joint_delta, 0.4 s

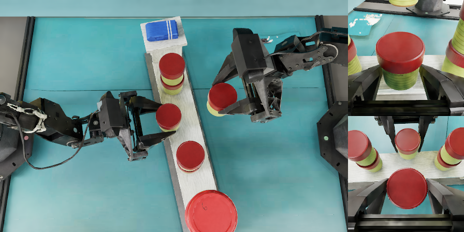R joints -16 -20 34 30 40 -45, 44 -91 235, -12 67 -74, 98 19 1, 54. L joints -3 11 53 -18 -53 8, 25 21 126, 20 -96 -22, -98 -20 0, 51. Camera -166 1 797, 29 1 -96, 0 -100 -1

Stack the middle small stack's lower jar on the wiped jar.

R493492508494507508486 L521575433523494483484
